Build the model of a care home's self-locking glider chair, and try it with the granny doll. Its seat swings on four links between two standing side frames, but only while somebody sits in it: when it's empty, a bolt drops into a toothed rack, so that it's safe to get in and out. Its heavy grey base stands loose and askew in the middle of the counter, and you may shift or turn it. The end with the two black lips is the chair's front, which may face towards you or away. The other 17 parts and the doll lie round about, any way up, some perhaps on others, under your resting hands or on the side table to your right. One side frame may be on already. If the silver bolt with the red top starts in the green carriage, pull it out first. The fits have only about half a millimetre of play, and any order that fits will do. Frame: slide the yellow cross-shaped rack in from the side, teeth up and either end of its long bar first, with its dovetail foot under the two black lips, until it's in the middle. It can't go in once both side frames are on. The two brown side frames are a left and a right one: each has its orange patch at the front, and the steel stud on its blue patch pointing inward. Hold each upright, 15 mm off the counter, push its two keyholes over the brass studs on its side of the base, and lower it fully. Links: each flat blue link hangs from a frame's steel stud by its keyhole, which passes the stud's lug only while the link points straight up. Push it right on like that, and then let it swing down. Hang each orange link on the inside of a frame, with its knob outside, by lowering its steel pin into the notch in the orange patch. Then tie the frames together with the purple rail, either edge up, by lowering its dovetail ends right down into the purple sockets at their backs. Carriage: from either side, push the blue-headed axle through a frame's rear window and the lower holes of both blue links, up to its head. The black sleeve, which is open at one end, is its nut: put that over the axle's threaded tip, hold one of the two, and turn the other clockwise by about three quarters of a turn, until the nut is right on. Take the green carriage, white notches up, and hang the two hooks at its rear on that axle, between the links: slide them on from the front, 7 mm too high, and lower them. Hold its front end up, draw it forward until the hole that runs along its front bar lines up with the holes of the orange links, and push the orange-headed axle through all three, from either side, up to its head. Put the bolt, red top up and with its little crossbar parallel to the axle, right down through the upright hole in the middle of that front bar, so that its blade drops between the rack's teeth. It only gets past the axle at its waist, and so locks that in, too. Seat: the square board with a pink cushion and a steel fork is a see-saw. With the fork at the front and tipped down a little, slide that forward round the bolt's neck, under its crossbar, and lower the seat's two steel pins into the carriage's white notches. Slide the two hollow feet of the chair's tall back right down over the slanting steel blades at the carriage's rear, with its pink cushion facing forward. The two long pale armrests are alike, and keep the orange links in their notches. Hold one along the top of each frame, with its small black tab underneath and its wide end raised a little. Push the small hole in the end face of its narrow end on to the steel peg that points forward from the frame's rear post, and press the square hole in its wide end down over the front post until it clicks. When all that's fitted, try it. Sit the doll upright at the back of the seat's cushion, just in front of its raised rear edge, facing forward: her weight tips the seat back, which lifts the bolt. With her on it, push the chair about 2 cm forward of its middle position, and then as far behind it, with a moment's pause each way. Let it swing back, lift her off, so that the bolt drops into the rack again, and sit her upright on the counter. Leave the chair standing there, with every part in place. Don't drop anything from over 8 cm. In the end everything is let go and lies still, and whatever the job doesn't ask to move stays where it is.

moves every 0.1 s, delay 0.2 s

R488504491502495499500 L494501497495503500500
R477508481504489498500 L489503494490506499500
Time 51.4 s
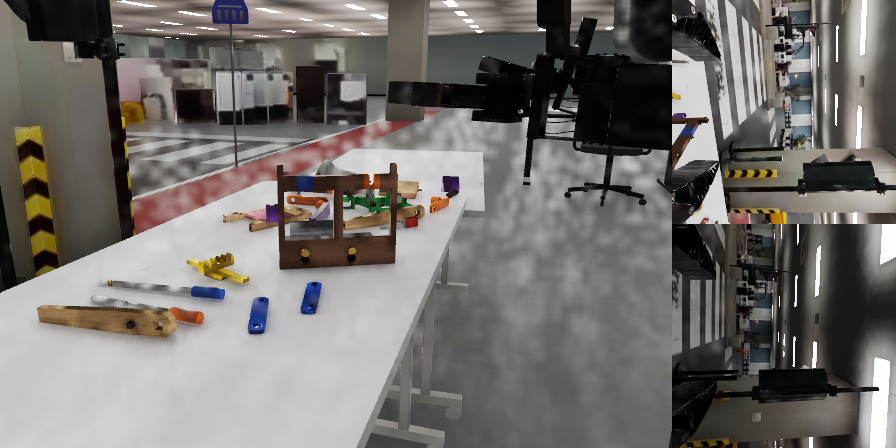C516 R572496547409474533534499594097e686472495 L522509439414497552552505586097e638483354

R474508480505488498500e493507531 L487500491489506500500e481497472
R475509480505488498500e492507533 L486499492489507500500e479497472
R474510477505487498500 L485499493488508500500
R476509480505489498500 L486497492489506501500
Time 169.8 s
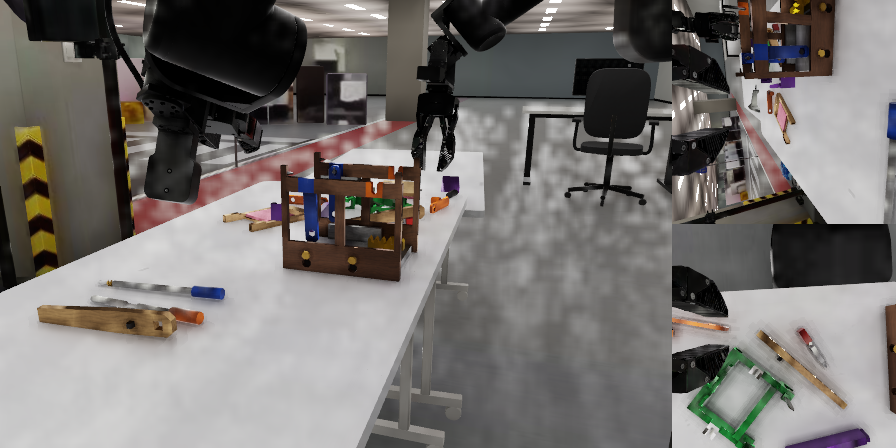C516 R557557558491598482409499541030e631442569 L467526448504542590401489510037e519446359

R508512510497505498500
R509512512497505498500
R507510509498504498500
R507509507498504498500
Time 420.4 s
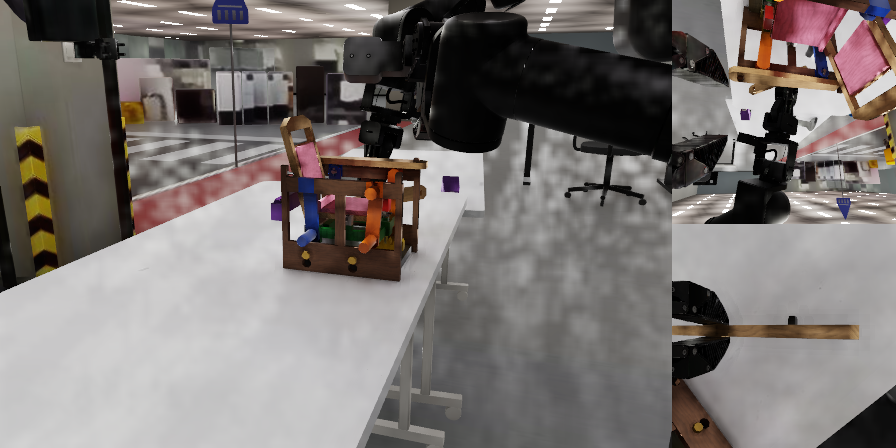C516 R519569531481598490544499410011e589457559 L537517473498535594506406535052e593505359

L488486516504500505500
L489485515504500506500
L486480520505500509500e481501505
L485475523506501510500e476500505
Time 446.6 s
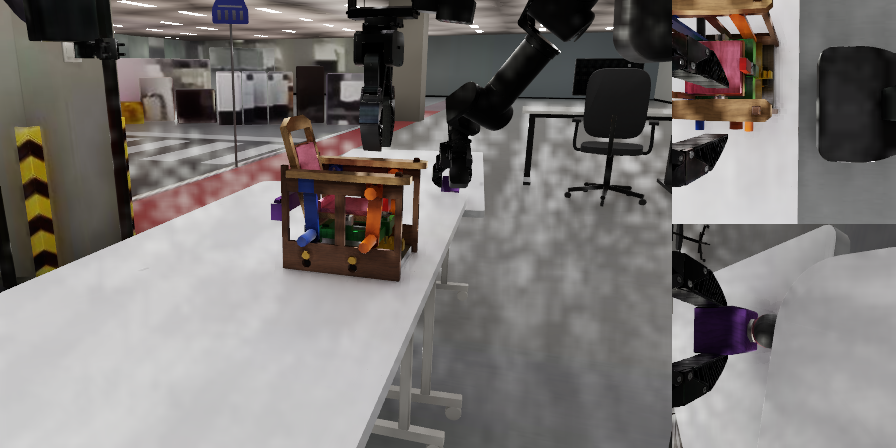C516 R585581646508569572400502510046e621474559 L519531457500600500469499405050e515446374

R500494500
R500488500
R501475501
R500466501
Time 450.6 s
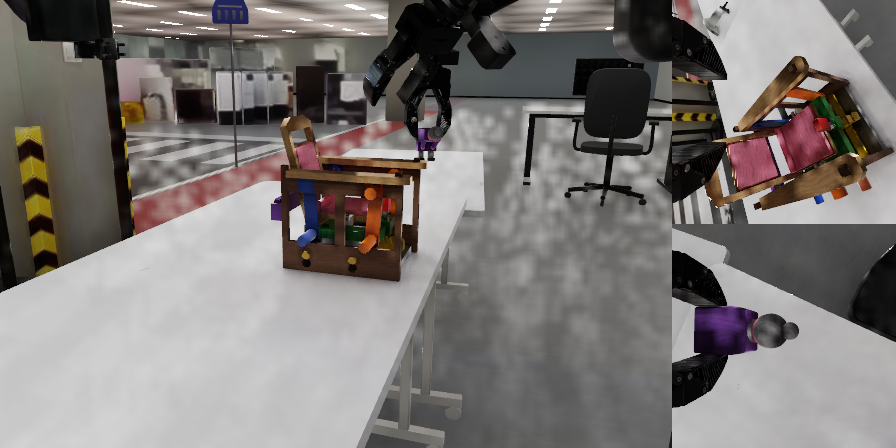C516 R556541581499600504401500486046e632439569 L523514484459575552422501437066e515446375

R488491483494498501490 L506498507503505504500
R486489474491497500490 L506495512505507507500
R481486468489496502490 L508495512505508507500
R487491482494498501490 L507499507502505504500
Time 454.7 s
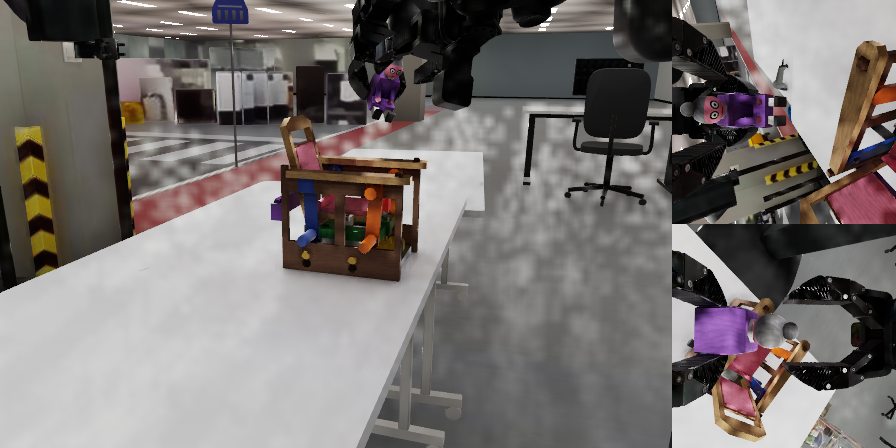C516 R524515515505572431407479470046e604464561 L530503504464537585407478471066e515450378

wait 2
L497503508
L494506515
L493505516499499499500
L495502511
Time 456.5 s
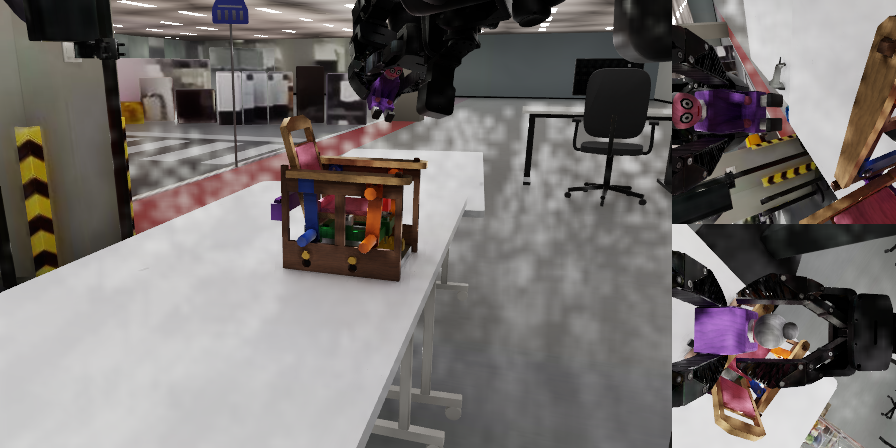C516 R523515515505572431407478470046e604464562 L526508515464539585407478471052e515452387

L499499500500500500460
L499499500500500499460
hold
hold
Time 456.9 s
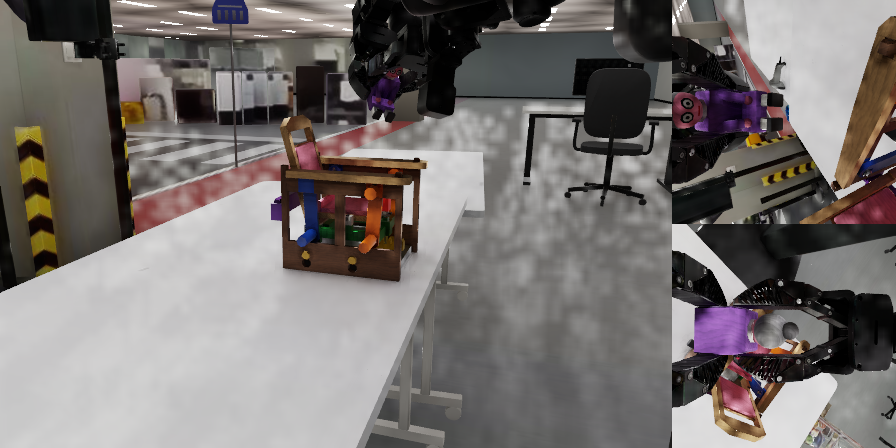C516 R524515515505572431407479470046e604464562 L526508515464539585407478471046e515453387

hold
hold
R500500500500500500518
R500500500500500500518
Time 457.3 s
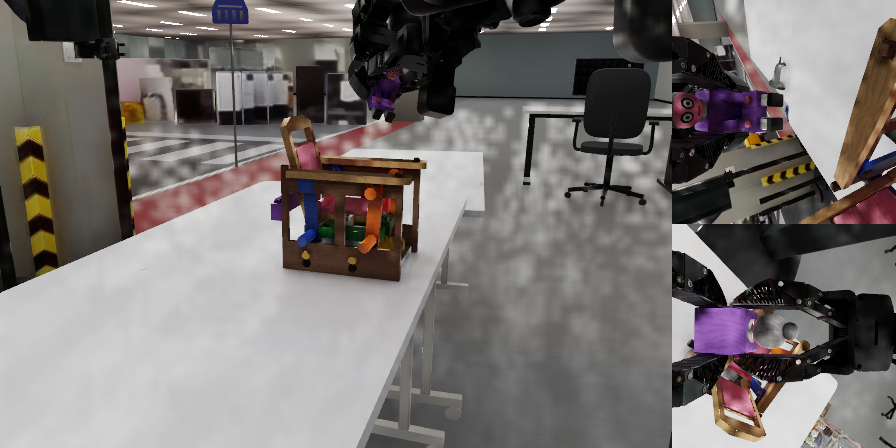C516 R524515515505572431407479470046e604464562 L526508515464539585407478471046e515453387

R500500500500500500516
R501501500500500500508
hold
hold
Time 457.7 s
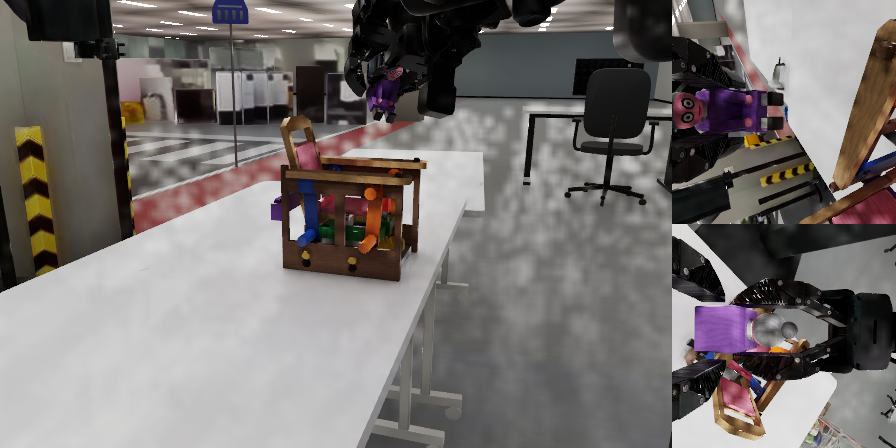C516 R523515514505572431407478470062e604464562 L526508515464539585407479471046e515453387

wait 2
R500493507
R499485514
R497478522
R496474526
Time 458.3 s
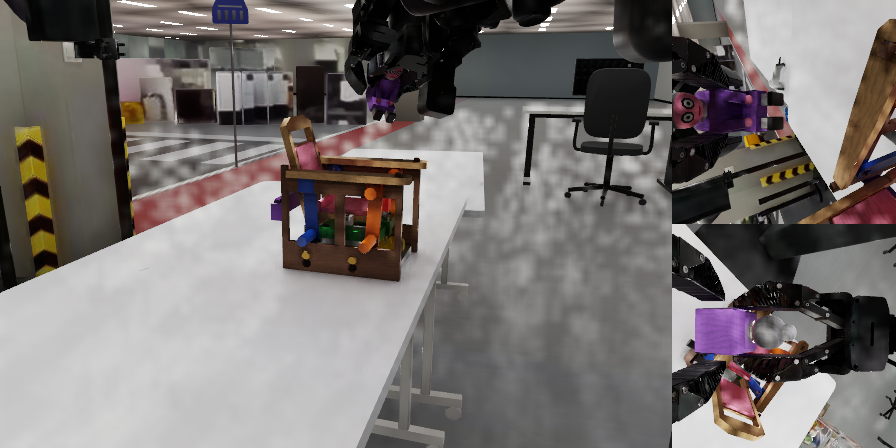C516 R524513516506572431407479470063e604464562 L526508515464539585407479471046e515453387

R496481520
R497491509e498489504 L496504493497494496490
R499498502e499490504 L492508486495489492490
R500501501 L494508485494488490490
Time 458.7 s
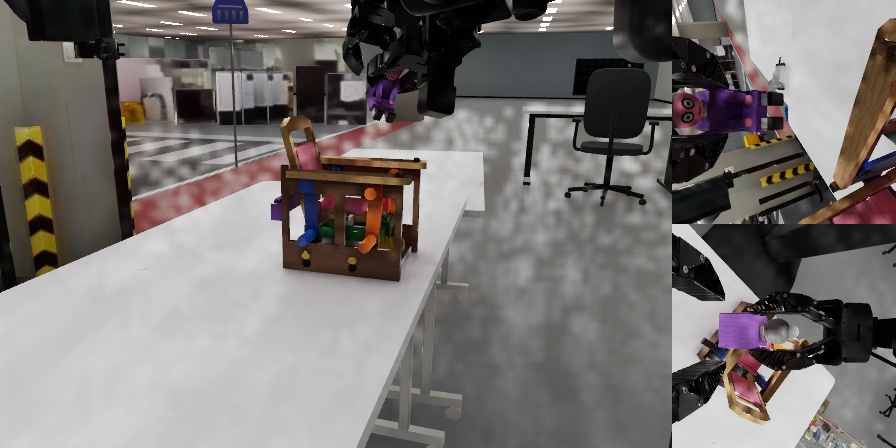C516 R523505524505572431407478470063e603461563 L525508514463540584407479469046e515453387

R500501500 L494509485493488489490
L494508486494488489490
L493508485494487490490e502508499
L493509484494487490490
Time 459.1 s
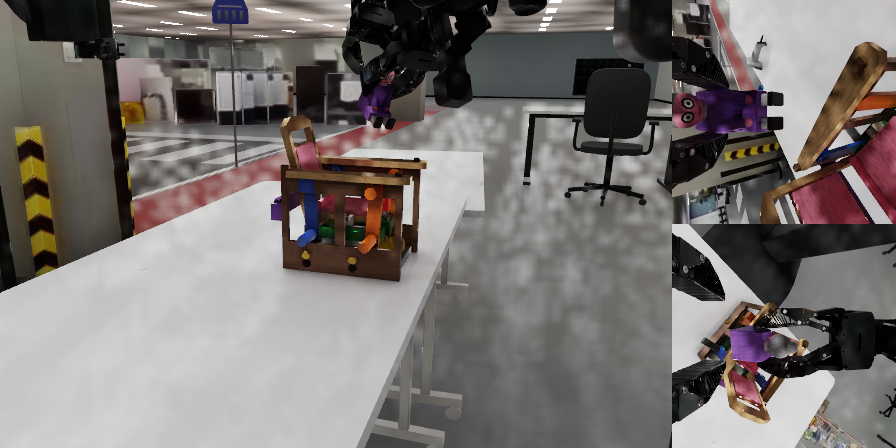C516 R523505524505572431407478470063e603458564 L521512507455554572412489453046e515453387

Re499491503 L492509485494488489490
Re499490503 L491509485493487489490
R501501502 L490509485494487490490
L492509486494487490490
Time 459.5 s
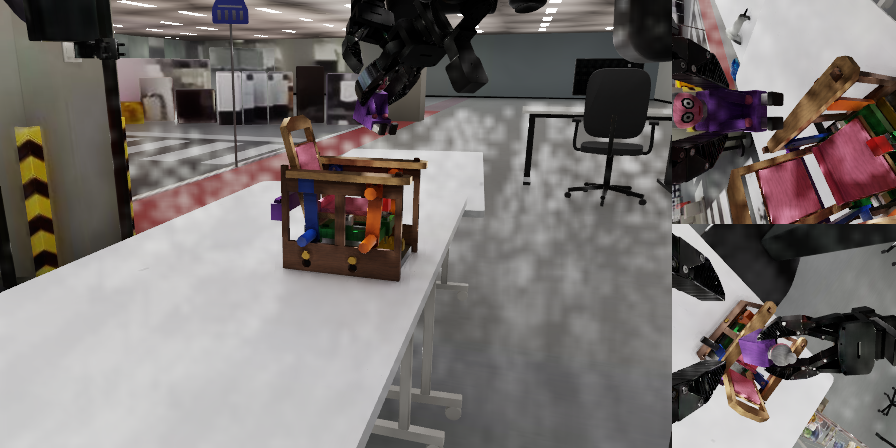C516 R523505524505572431407478471063e603457564 L518515500452567557422497438046e516455387

L492510484493487489490
L492508486494487489490
L492509486494487490490
L493510486494488490490
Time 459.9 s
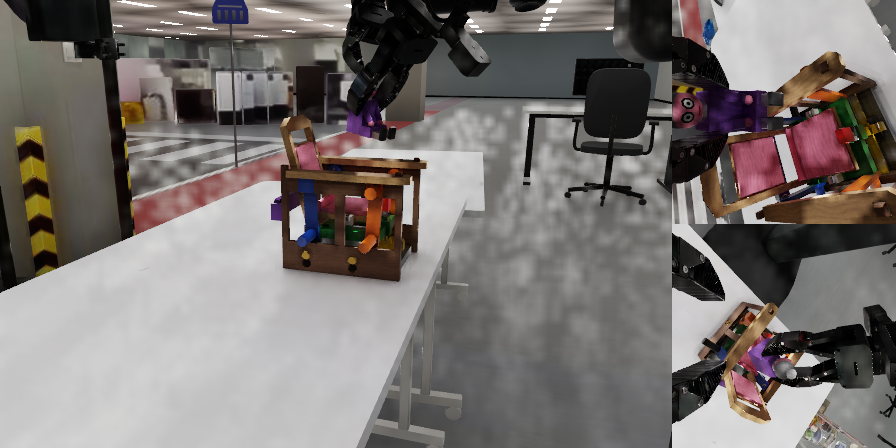C516 R523505524505572431407478470063e603456564 L514519493454579540435501424046e516455387

L493510485494487489490
Re499492502 L491509485493487489490e502507503
Re499492502 L492509485493487490490
L492513486494487490490
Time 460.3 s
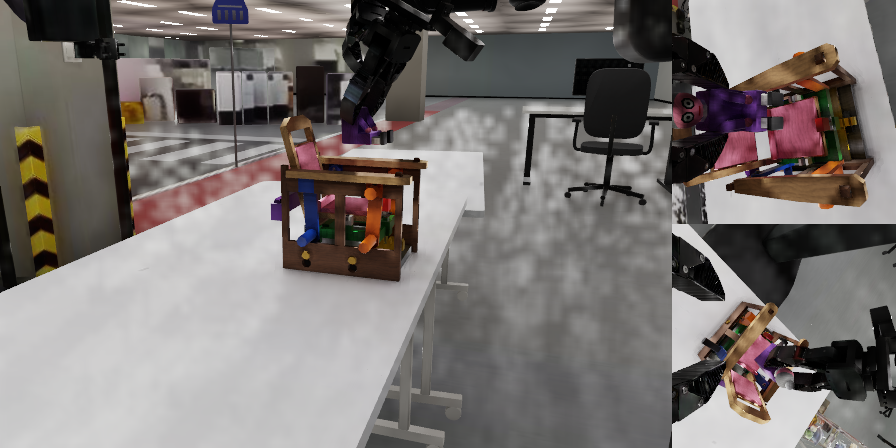C516 R523505524505572431407478470063e602456564 L511523486461589524452502412046e516456388

L492516486494488489490
L492522492496493494490
L493524500
L499525501
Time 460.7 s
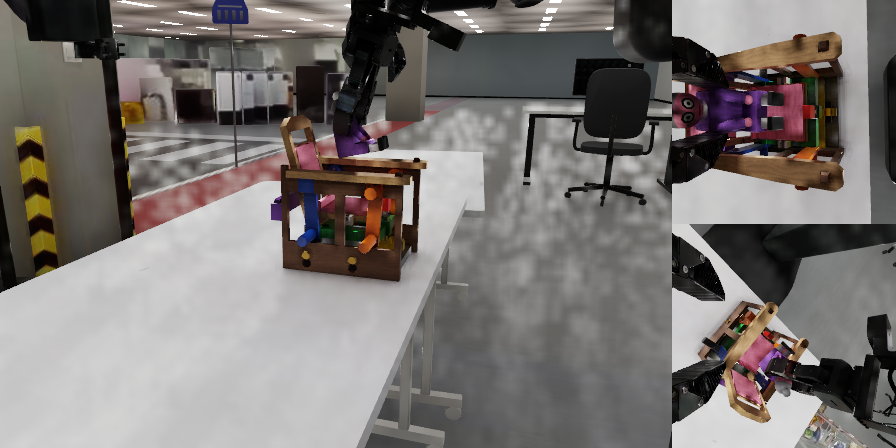C516 R523505524505572431407478471063e602454565 L506528481470595510468500405046e517459389

L501515500
L501512500
Re499493502 L500513501
Re499493502 L500514499
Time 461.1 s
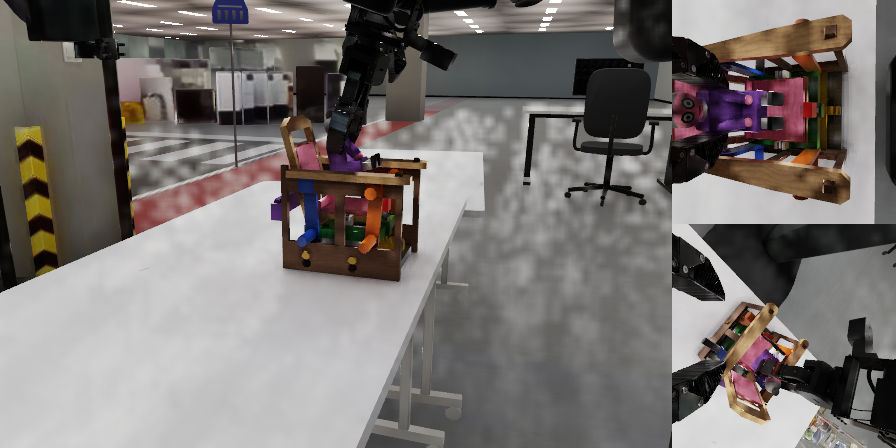C516 R523505524505572431407478470063e602454565 L504535481471595509469500405046e518461390

L501511500
L502510501
L501510500
L501510500
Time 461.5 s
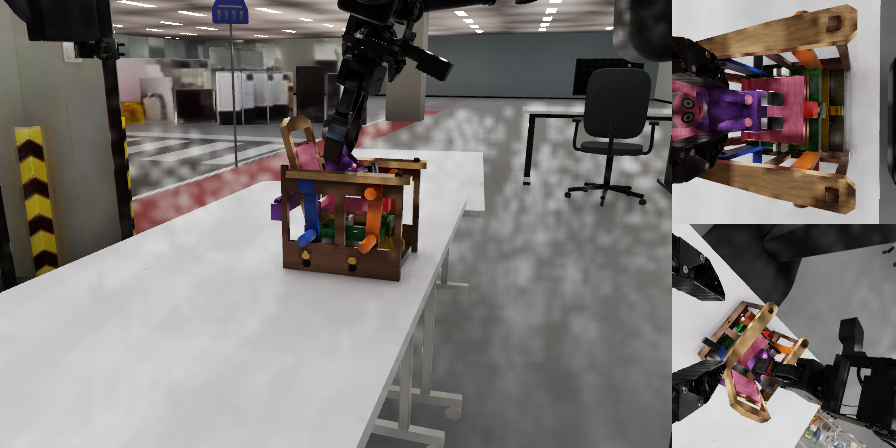C516 R522505524505572431407478471063e602453565 L503538481471595509469499405046e519462391

L501510500
L503507500
L503504500
L503502500
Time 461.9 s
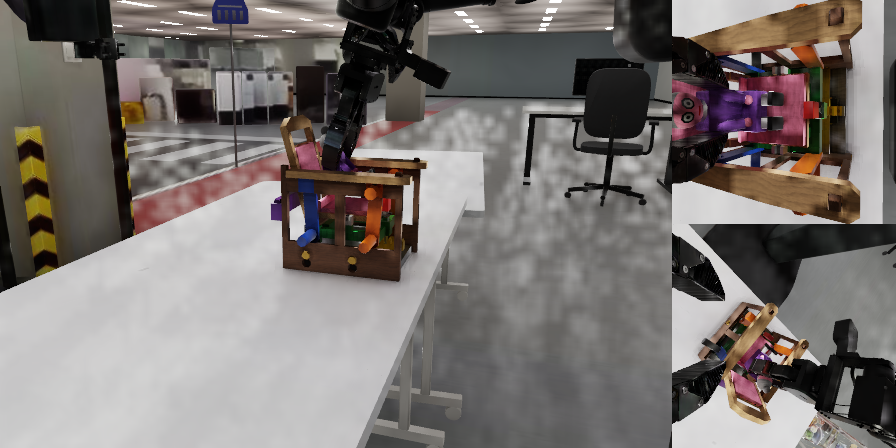C516 R523505524505572431407478470063e602452565 L503541481471595509469499405046e519463392

L503502500
L503503500
L503503500
L503502500
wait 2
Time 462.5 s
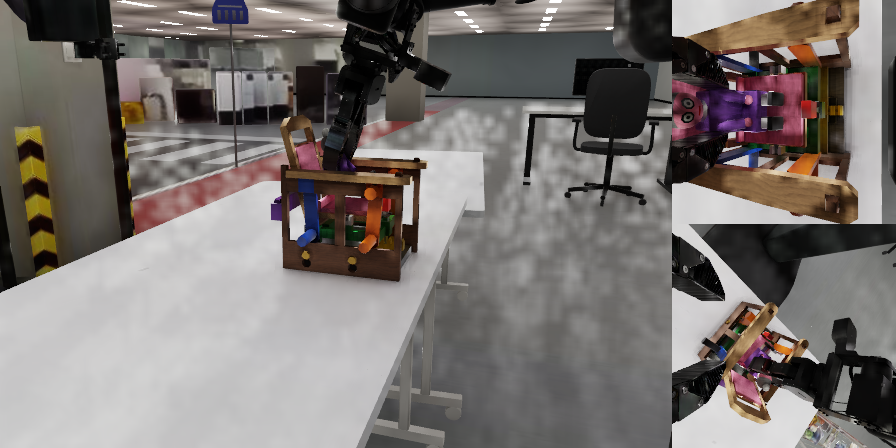C516 R523505524505572431407478470063e602452565 L503542481471595509469499405046e519463392

hold
L500503501
L500506501500500499490
L499508500
L499507500
L499507501
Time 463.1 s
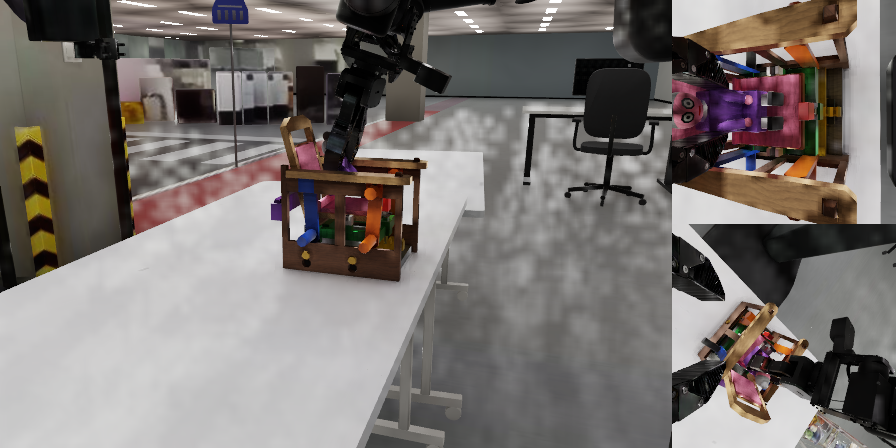C516 R523505524505572431407478470063e602452565 L503543482472596509468500405046e519464392

L499507501
L498508500500499499490
L498508500
L498507500
